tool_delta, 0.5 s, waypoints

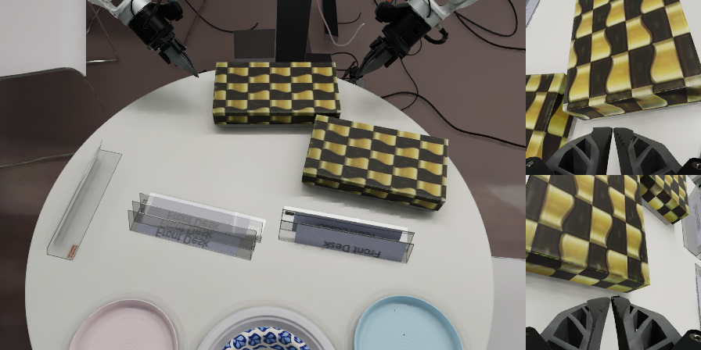R -153 713 668, 64 63 -44, 0 -58 -82, 0. L 210 712 664, -64 70 -33, 1 43 90, 0. Camera 803, 0 87 50, 100 0 0

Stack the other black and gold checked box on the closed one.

R553592638515501548500 L360380458517515446500
